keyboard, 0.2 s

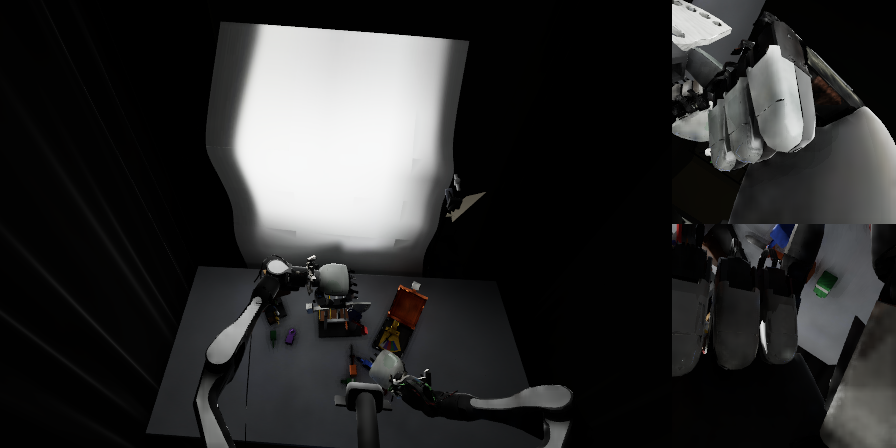R 206 1119 386, -2 100 -1, 66 0 -75, 32, tips 31 104 75, 33 46 80, 25 75 10, 40 75 -2, 55 74 -17. L 42 978 577, 28 84 -47, 96 -25 12, 36, tips 34 -104 70, 35 -42 73, 16 -73 11, 30 -72 -4, 44 -72 -18. Camera 1166, 2 73 68, 100 -3 0

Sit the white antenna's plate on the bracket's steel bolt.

R> z6 L> a1 f4 w1 x18
